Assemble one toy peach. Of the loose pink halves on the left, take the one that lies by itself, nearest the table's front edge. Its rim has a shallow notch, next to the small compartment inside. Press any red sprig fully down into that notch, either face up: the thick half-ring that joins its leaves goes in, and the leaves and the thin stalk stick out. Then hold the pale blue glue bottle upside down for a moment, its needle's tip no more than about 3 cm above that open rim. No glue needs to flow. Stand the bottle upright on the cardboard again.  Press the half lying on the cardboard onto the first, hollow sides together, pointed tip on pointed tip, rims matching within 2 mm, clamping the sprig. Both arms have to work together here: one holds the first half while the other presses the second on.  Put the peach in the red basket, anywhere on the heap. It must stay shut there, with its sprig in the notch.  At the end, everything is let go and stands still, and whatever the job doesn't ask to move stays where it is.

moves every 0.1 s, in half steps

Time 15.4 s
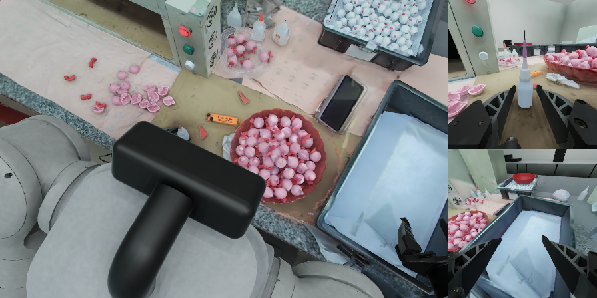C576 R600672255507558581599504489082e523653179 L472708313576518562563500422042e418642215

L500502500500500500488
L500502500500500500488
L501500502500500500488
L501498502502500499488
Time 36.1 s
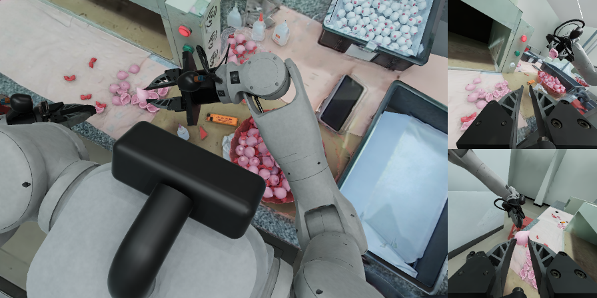C576 R453660318407538499490479597025e548655250 L419680318587526542549457424017e383623227

R473512508491484442500e514426619 L398586513528464533500
R475516509491484442500e505408623 L400586512528466533500
R480520509491484441500 L430594521523472527500
R478520510489484441500 L458602528518478520500
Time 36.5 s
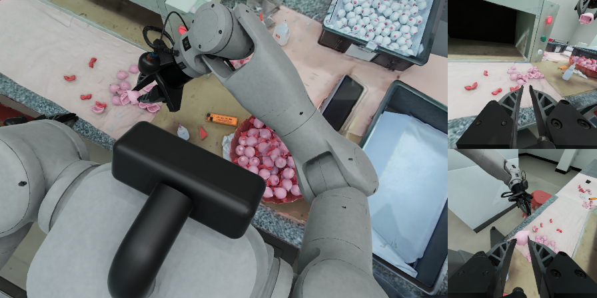C576 R448663319431571484473495596025e545639273 L402699322569534564571485432017e390630225

R475536509489486448500 L495578527510488507500
R475554507492488453500e437410570 L513554523
R483558501495494474500e466446537 L511526515
R495552504501500488500 L505508506
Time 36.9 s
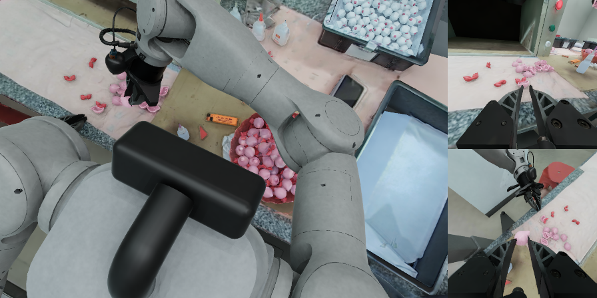C576 R443672319452585476467507594025e535626285 L402708325566533568574487434017e392637229

R501532502
R500512500
hold
hold
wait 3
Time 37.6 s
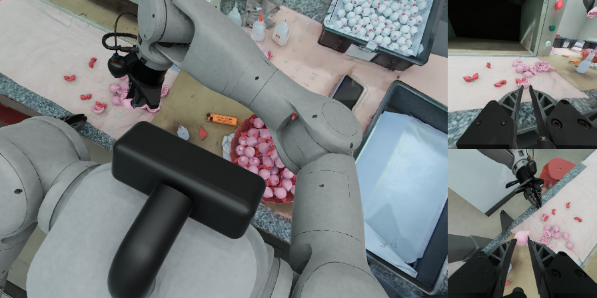C576 R443675319453585477467508594025e535626285 L402708325566533568574487434017e392637229

L505506506494506501514
L508514514487512499514
L514516522482518499508
L517518523482518499500
